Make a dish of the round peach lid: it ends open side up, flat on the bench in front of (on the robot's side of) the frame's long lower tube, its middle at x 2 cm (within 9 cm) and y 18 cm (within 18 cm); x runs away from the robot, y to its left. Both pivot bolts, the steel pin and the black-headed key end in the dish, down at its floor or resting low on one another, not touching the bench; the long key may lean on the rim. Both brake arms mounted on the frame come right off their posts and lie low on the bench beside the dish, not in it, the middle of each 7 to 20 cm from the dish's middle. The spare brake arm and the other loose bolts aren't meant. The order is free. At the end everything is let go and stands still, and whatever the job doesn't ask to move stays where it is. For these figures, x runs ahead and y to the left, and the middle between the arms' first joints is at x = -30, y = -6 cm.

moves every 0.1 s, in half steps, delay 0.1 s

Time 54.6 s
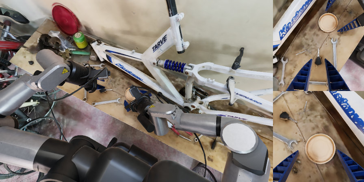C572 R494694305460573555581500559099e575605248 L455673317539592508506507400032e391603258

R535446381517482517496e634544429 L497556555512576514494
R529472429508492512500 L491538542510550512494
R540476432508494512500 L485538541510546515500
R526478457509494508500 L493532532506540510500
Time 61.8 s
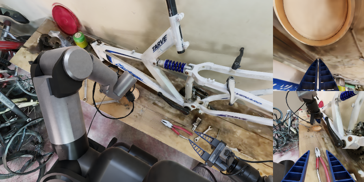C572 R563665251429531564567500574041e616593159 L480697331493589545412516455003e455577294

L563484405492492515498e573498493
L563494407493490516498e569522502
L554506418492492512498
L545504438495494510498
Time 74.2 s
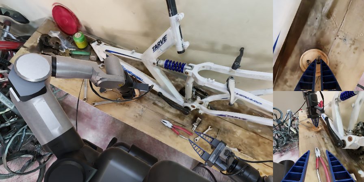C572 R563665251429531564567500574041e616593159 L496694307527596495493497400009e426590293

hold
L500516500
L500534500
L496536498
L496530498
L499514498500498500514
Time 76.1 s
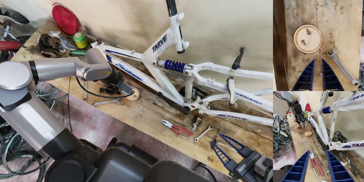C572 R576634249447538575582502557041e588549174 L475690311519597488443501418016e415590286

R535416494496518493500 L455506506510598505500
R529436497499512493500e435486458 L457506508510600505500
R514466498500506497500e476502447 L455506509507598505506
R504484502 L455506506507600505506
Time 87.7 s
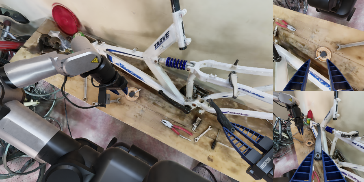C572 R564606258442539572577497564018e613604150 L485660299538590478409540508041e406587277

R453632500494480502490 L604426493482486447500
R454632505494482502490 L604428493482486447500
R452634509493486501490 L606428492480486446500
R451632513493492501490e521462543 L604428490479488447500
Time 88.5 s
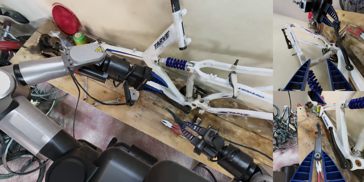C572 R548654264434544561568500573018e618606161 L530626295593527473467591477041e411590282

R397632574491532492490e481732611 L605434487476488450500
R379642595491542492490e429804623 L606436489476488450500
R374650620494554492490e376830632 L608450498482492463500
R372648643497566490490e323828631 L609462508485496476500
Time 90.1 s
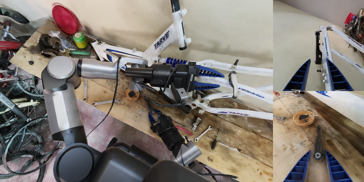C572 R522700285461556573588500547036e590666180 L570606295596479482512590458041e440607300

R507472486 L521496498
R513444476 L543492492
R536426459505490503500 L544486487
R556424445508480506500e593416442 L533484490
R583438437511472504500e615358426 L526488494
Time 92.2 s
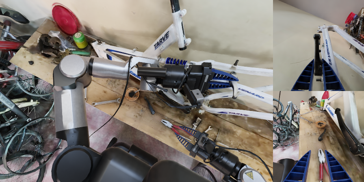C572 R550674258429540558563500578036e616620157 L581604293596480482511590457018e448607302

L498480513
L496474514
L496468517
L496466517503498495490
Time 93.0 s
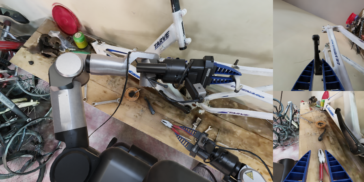C572 R550674258429540558563500578036e616619157 L580599296596480482510589456018e448602301

L500494503
L498496504
L498496504
L500496503
L500498503
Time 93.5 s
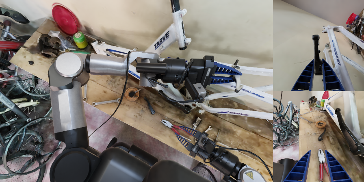C572 R550674258429540558563500578036e616619157 L580598296596480482511589457018e447602301

hold
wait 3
L466494494503500500490
L433490486504502502490
L401502473515510506490
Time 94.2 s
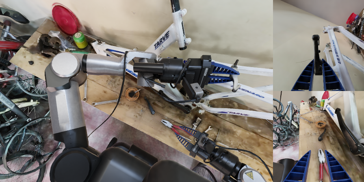C572 R550674258429540558563500578036e616619157 L576597296596480482511590457018e443601300

L385520463526518509490
L377528466532520510490
L375530464532522510490
L379542466537526513490
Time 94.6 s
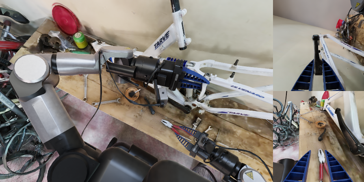C572 R550674258429540558563500578036e616619157 L552601289594490467501596474018e426592293

L383552470544528515490
L392568481553534516490
L399582483558540516490
L416598490564542519490
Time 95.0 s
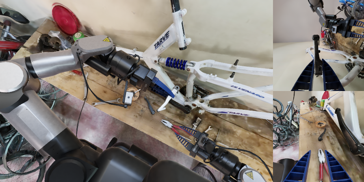C572 R550674258429540558563500578036e616619157 L528614282582515445489599510018e417588286

L424606494568544521490
L434612496572548523490
L438614498572550523490
L438614498572550523490
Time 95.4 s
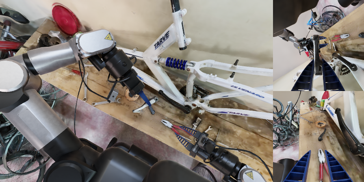C572 R550674258429540558563500578036e616619157 L512637281557557440486578561018e419586287

L437616493572552523490
L439614496571552521490
L439614496571552521490
L445612494565546521490
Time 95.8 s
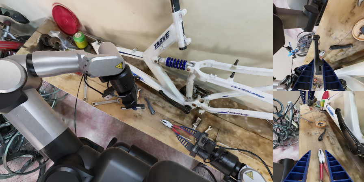C572 R550674258429540558563500578036e616619157 L498662282525590465506534594018e421584287

L451610489555542519490
L465606490537530513490
L478602490519520507490
L488596489507508505490
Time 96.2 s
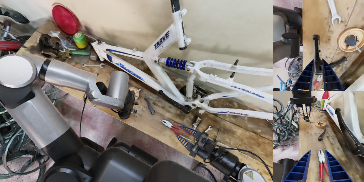C572 R550674258429540558563500578036e616619157 L490684283510599496528501596018e425584290

L492588488
L495568491
L496550495
L499524496499500498516
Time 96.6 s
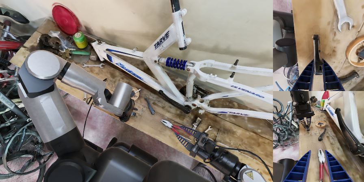C572 R550674258429540558563500578036e616619157 L489700282508600498530500595018e432590295

L499506496499500498516
L500500497500500500513
hold
hold
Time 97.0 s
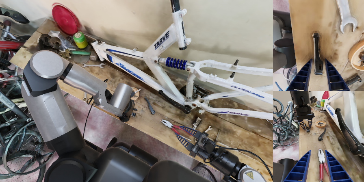C572 R550674258429540558563500578036e616619157 L489702281509600498530500596032e432591296

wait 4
L500474500
L500448500
L502422514496482501500
L501410523491464505500
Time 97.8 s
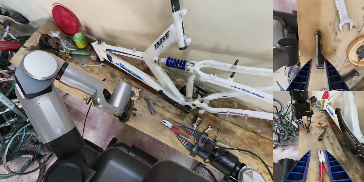C572 R550674258429540558563500578036e616619157 L488695280507600496527502596032e430588294

L503410537490450506500
L501414538488442508500
L501430536491448508500
L502444530491460505500
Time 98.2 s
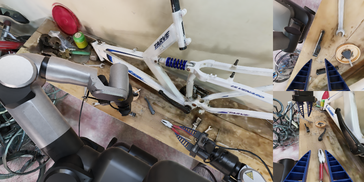C572 R550674258429540558563500578036e616619157 L487678286503599489491512599032e425582289

L501470517494480502500
L502488509500494500500
hold
hold
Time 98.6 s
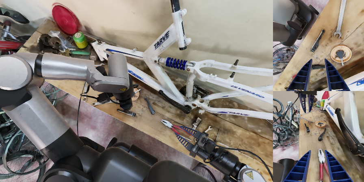C572 R550674258429540558563500578036e616619157 L487673289503599486478514597032e424581288

hold
hold
hold
hold
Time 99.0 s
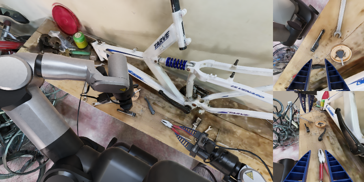C572 R550674258429540558563500578036e616619157 L487673289503599486478514597032e424581288

hold
hold
hold
hold
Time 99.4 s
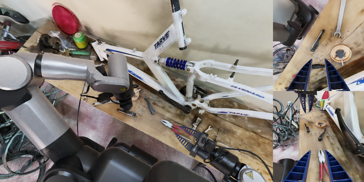C572 R550674258429540558563500578036e616619157 L487673289503599486478514597032e424581288

hold
hold
hold
hold
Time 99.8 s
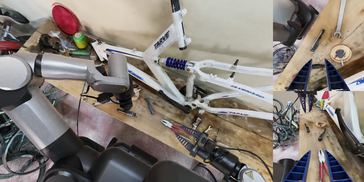C572 R550674258429540558563500578036e616619157 L487673289503599486478514597032e424581288

done
